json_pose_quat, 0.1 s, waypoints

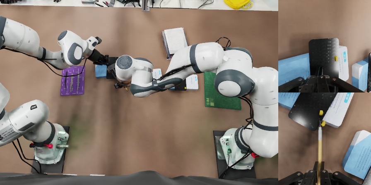R 309 126 55, 11 7 -99, 52 -85 0, 7. L 460 241 45, 1 -54 -84, 1 -84 54, 1. Camera -150 25 1118, 36 1 -93, 3 -100 0
{"right": {"position": [0.309, 0.126, 0.055], "rotation": [0.019, -0.960, -0.271, -0.064], "gripper": 0.007}, "left": {"position": [0.460, 0.241, 0.045], "rotation": [0.284, 0.959, 0.008, 0.002], "gripper": 0.001}}

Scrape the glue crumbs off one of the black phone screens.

{"right": {"position": [0.308, 0.127, 0.058], "rotation": [0.022, -0.980, -0.191, -0.050], "gripper": 0.000}, "left": {"position": [0.466, 0.236, 0.038], "rotation": [0.298, 0.955, 0.006, 0.001], "gripper": 0.000}}
